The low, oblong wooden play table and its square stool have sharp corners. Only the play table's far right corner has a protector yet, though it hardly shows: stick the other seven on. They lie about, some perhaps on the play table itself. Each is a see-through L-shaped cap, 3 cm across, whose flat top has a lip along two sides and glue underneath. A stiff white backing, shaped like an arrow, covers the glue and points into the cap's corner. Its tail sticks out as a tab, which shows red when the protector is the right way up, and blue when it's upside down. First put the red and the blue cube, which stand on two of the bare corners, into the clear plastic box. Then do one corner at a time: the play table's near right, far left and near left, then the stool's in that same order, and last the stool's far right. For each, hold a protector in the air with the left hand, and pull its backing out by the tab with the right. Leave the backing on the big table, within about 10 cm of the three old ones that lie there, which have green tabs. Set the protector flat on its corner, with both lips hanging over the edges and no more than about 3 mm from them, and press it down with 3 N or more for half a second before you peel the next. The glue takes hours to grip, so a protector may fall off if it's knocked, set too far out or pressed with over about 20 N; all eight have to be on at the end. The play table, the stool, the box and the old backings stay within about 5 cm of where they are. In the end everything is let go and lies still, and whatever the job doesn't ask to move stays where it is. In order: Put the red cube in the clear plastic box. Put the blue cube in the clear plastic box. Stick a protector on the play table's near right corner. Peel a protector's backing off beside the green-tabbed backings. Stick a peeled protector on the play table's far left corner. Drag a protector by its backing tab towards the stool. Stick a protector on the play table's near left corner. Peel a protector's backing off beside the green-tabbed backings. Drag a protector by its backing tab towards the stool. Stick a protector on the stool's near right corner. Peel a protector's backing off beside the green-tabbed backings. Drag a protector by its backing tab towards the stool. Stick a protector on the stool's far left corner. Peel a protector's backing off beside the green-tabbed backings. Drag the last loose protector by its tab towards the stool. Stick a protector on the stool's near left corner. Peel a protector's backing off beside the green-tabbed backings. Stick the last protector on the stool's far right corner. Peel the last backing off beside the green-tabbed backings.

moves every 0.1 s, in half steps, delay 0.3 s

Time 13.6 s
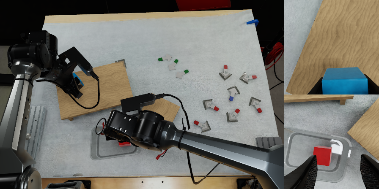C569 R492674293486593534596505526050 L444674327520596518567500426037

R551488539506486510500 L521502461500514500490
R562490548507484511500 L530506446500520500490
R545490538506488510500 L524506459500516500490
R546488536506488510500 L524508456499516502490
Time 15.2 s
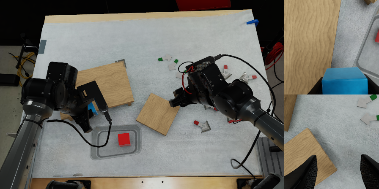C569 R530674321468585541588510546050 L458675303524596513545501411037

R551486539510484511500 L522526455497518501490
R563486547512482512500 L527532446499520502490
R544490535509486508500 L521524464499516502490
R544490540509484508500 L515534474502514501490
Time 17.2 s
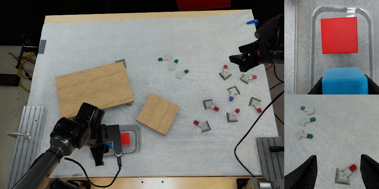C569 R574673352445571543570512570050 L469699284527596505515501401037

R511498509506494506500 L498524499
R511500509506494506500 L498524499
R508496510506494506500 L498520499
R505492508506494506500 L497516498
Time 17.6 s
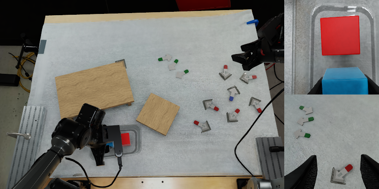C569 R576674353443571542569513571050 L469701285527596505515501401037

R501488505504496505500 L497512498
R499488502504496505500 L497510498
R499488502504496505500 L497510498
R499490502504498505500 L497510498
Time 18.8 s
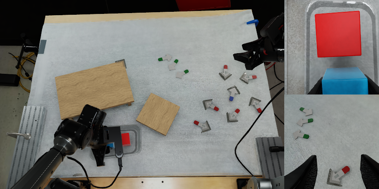C569 R577674354440568543567513573050 L469704284526596504514500401037

L499498502500500500512
L501494503
L501446503502502501500
L503400502503506502500
L520370509504512505500
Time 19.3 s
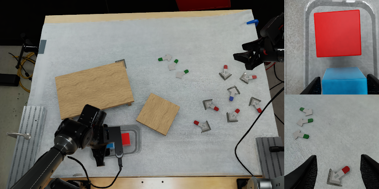C569 R577674354440568543567513573050 L469704284526596503514500401050

L536368510505520508500
L554406515507520509500
L564442522507518509500
L569472525504514509500
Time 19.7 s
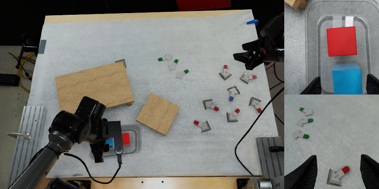C569 R577674355440568543567513573050 L471690286526596504510502400050

L549486520502508508500
L551492523504508509500
L560494528505510508500
L573494534507512509500
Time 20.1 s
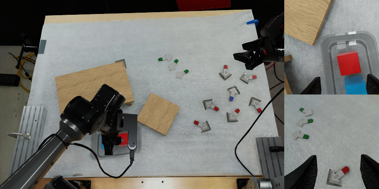C569 R577674355440568543567513573050 L482679290525597504498505400050

L556494526507508504500
L560494528509510505500
L565494531509510505500
L578494537509514505500
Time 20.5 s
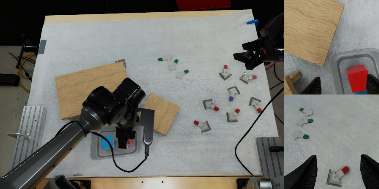C569 R577674355440568543567513573050 L492679294522598503491505401050

L558496527507510504500
L560494528509510505500
L565494531509512505500
L576492536510514506500
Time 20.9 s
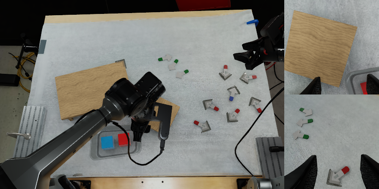C569 R577674355440568543567513573050 L503679299520598503484507401050

L556494524509510505500
L555494521508512507500
L560494524507514509500
L573494529507516509500
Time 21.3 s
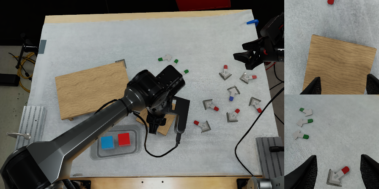C569 R577674355440568543567513573050 L514679304520598505478510403050

L552494522506512506500
L553494520506512506500
L560494524508514507500
L573494529509516508500
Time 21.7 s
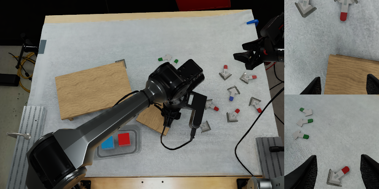C569 R577674355440568543567513573050 L525679309518598506472511405050

L552494519508512507500
L550502518507512509500
L557510522507514509500
L568514526507516509500
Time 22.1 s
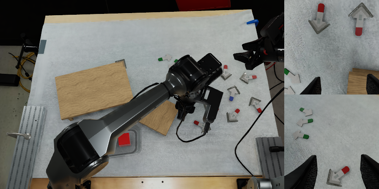C569 R577674355440568543567513573050 L536679314517598507465513407050

L561530522507518509500
L546538516507516509500
L533536510508512507500
L525532508508510507500
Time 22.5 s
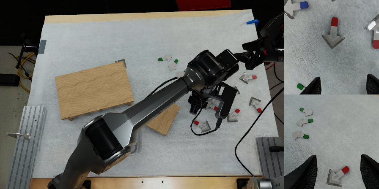C569 R577674355440568543567513573050 L546682319516598508458514410050

L520524505507508504500
L518516506508508502500
L516512505508506502500
L514502504507506500500
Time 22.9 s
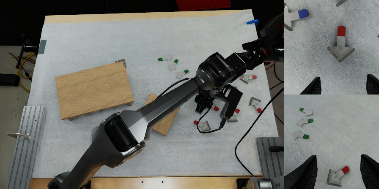C569 R577674355440568543567513573050 L552690321513599508452513413050

L511500502507504500500
L511502502507504500500
L509506501506504501500
L507512500505506503500
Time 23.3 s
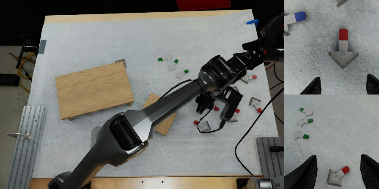C569 R577674355440568543567513573050 L553694321512599508449513415050

L505512499505504503500
L504506498505504503500
L504500498505502503500
L502496497
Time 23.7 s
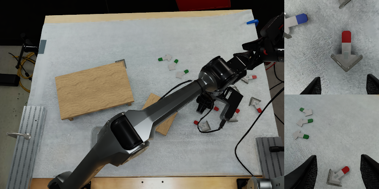C569 R577674355440568543567513573050 L554695322513599509448514416050

L502494497
L502492497
L502492497
L504492498
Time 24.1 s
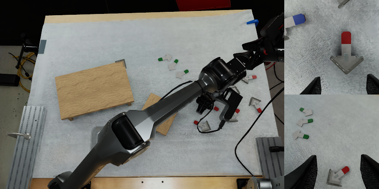C569 R577674355440568543567513573050 L554697322512599509447514416050

L501494498
L500494500
L499496502
L499496502
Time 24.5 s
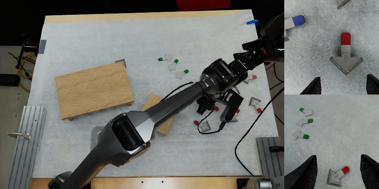C569 R577674355440568543567513573050 L555696321511599510446515417050

L499496502
L500496500
L500496500
L499496502
L499496502
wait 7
L500518500495500504510
L501530498492502509510
L499542497490502513505
L496552495488502516500
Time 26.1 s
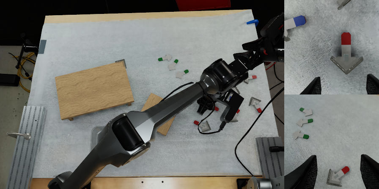C569 R577674355440568543567513573050 L555696322511599511446515417052

L494546494490502513500
L496538495493500508500
L498532496
L499532497
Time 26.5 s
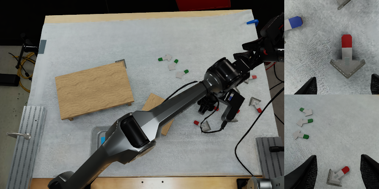C569 R577674355440568543567513573050 L555699322507599508445510417059

L499534497
L501534498
L502532501
L502526501
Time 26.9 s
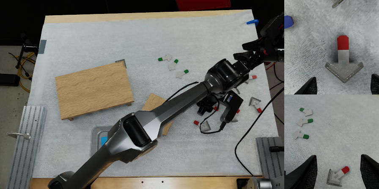C569 R577674355440568543567513573050 L555702321504600506445508417059

L502522501
L501520498
L501520498
L500520500
